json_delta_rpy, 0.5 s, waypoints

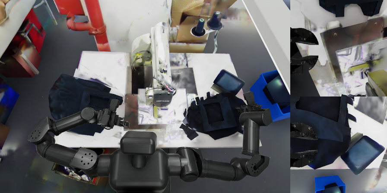R 423 -712 168, 56 -11 -82, 17 -96 24, 29. L 298 109 155, 17 -38 -91, -25 -91 33, 30. Camera -126 -27 1260, 51 0 -86, 0 -100 0

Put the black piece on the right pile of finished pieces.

{"done": true}
